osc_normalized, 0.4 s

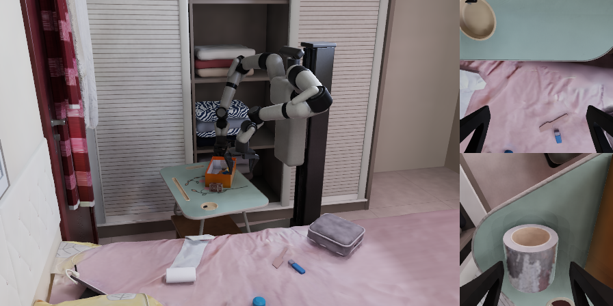R 228 -327 40, 2 1 -100, 45 89 2, 60. L 318 190 178, 4 3 -100, -100 -1 -4, 89. Camera 927 1695 851, -33 -88 -34, -94 35 0

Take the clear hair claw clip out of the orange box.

[0.030, 0.243, 0.402, -0.047, 0.023, 0.177, -0.06, 0.000, 0.000, 0.000, 0.000, 0.000, 0.000, -0.98]
